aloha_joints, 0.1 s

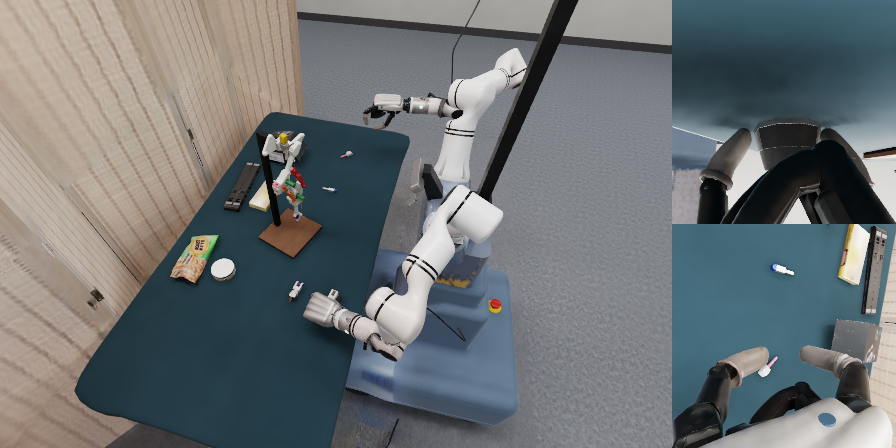R joints 142 71 -124 -105 46 -49 197, 283 -375 238, 48 31 -82, 85 9 53, 28, tips 14 94 120, 4 121 150, -8 77 94, -25 82 78, -43 76 77. L joints -27 -83 16 -80 -99 -69 174, 283 257 14, -14 -75 -65, 98 -22 3, 54, tips 23 88 127, 44 134 144, 34 76 79, 51 74 70, 61 81 51. Camera 133 785 1053, 15 -63 -76, -97 -24 0
[-0.477, -1.448, 0.287, -1.404, -1.725, -1.206, 3.029, 0.54, 0.023, 0.088, 0.127, 0.044, 0.134, 0.144, 0.034, 0.076, 0.079, 0.051, 0.074, 0.070, 0.061, 0.081, 0.051, 2.487, 1.240, -2.157, -1.835, 0.799, -0.850, 3.437, 0.27, 0.014, 0.094, 0.120, 0.004, 0.121, 0.150, -0.008, 0.077, 0.094, -0.025, 0.082, 0.078, -0.043, 0.076, 0.077]

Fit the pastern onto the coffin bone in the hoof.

[-0.479, -1.433, 0.289, -1.404, -1.716, -1.208, 3.010, 0.62, 0.023, 0.088, 0.127, 0.044, 0.133, 0.144, 0.034, 0.076, 0.079, 0.051, 0.074, 0.070, 0.061, 0.081, 0.051, 2.487, 1.240, -2.157, -1.835, 0.799, -0.850, 3.437, 0.34, 0.014, 0.094, 0.120, 0.004, 0.121, 0.150, -0.008, 0.077, 0.094, -0.025, 0.082, 0.078, -0.043, 0.076, 0.077]
